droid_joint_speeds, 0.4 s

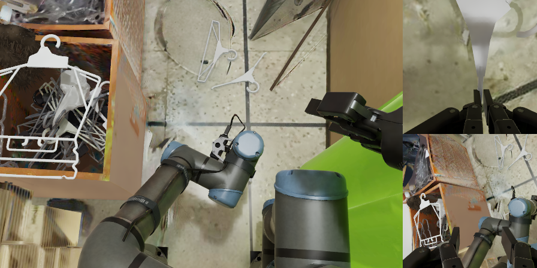R joints -1 -95 10 29 -63 -78, 255 -155 741, 46 48 -75, -22 -75 -62, 50. L joints -114 -95 -131 -44 91 -91, 320 -89 57, 1 0 -100, 91 -41 0, 6. Camera 74 0 1211, 30 3 -95, 5 -100 -2

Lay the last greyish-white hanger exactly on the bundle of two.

[0.00, 0.00, 0.00, 0.00, 0.00, 0.00, 0.43, 0.27, -0.47, 0.62, -0.23, 0.01, 2.23, 1.00]
